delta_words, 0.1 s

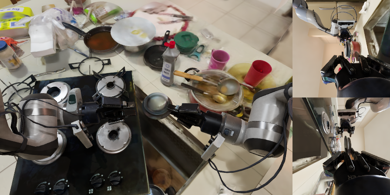R 83 560 320, -92 0 38, -1 -100 0, 20. L -48 559 321, 99 1 12, -1 100 -1, 50. Camera 748, 0 84 55, 100 0 0

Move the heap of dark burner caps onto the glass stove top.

R tipaway 0 close 20 L right 18 down 2 away 8 ccw 1 tipright 1 close 1
